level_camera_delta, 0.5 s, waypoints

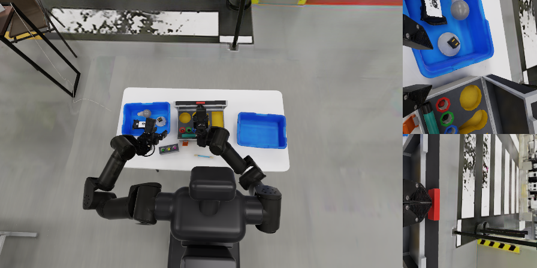R -11 1054 515, -2 44 90, 100 0 3, 0. L -250 1147 403, 17 79 59, 96 0 -28, 54. Camera 1330, 0 95 32, 100 0 0

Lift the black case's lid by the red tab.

R500482567495500499500 L500500500500500500501
